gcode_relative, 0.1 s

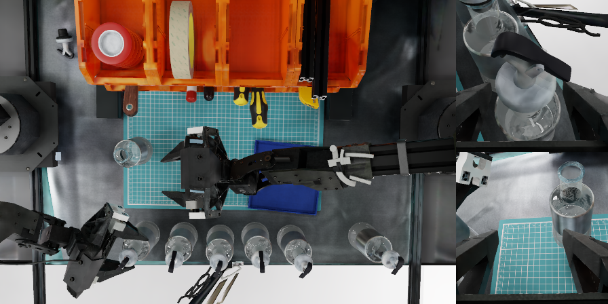R -88 108 186, -12 86 -50, 98 4 -18, 51. L -250 182 123, -37 -74 -56, -89 46 -1, 56. Camera -1 4 866, -7 0 -100, 1 -100 0

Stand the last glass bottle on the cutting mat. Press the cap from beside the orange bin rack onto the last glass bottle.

T1 G91 G1 X1.7 Y3.0 Z0.0 A-0.7 B-1.0 C-2.5 S52.3
T2 G91 G1 X0.0 Y0.0 Z0.0 A0.0 B0.0 C0.0 S56.0
